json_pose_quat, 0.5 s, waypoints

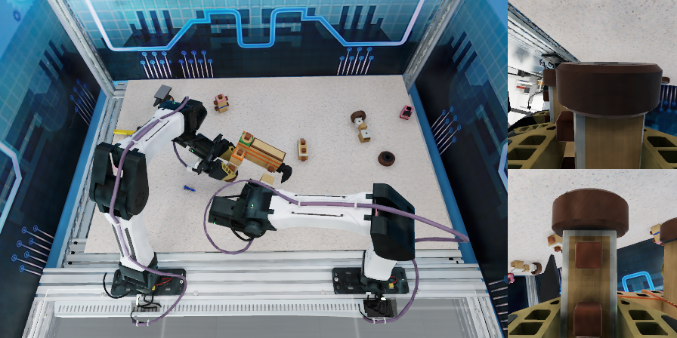R 210 -14 171, 78 -12 -62, 34 91 25, 31. L 277 65 160, -33 -77 -54, 94 -29 -16, 42. Camera -165 -2 933, 49 1 -87, -1 -100 -2
{"right": {"position": [0.210, -0.014, 0.171], "rotation": [0.436, 0.211, 0.874, 0.035], "gripper": 0.031}, "left": {"position": [0.277, 0.065, 0.160], "rotation": [0.226, 0.683, 0.550, -0.424], "gripper": 0.042}}

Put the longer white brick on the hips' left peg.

{"right": {"position": [0.228, -0.015, 0.160], "rotation": [0.440, 0.231, 0.866, 0.057], "gripper": 0.018}, "left": {"position": [0.276, 0.065, 0.160], "rotation": [0.225, 0.683, 0.550, -0.424], "gripper": 0.029}}
